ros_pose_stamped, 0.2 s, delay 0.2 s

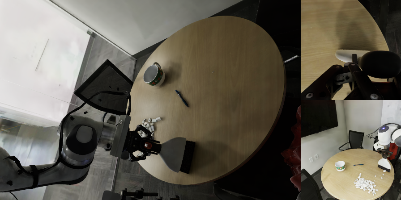R 396 -120 206, -5 -41 -91, -99 16 -2, 39. Camera 282 -629 757, 38 67 -64, 12 -72 -68
pose: {position: {x: 0.3961, y: -0.1199, z: 0.2064}, orientation: {x: 0.632, y: -0.745, z: 0.145, w: 0.154}}
gripper: {position: 0.0388}

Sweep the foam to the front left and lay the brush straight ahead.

pose: {position: {x: 0.4137, y: -0.0208, z: 0.2043}, orientation: {x: 0.630, y: -0.749, z: 0.140, w: 0.152}}
gripper: {position: 0.0000}
